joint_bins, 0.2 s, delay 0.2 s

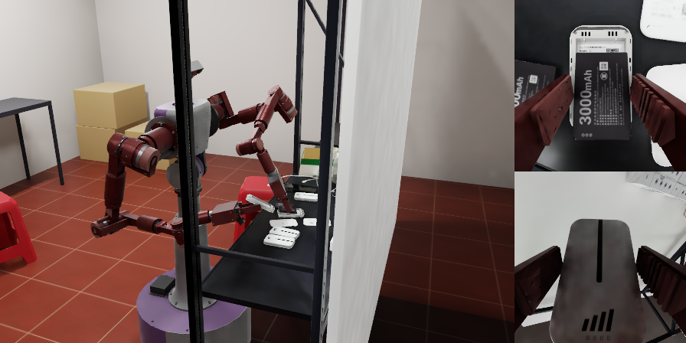R joints 73 -96 -71 -118 100 39 75, 444 -303 152, 92 32 24, -27 94 -22, 63. L joints -23 105 24 -85 -94 75 -120, 478 -30 37, 38 16 -91, 39 -92 0, 48. Camera 938 -1681 816, -32 88 -34, 94 34 0

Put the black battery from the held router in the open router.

128 128 128 128 128 128 128 59 129 128 129 129 128 128 129 125
